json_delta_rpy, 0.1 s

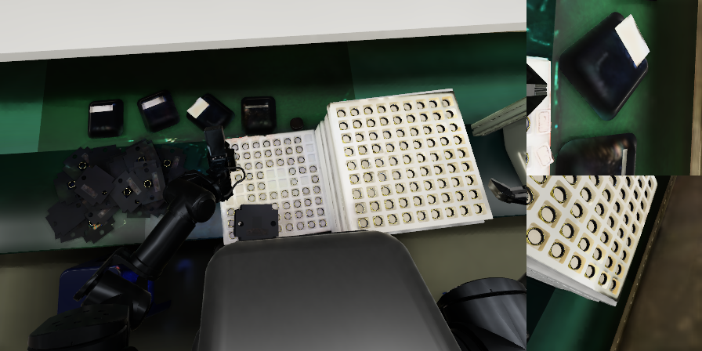R 266 -535 270, 72 38 -58, 49 -87 4, 107. L 436 135 32, 71 4 -70, 5 -100 0, 0. Camera 155 25 870, 20 -1 -98, -7 -100 0

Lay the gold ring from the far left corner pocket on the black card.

{"left": {"position": {"x": 0.0, "y": -0.2, "z": -2.3}}}
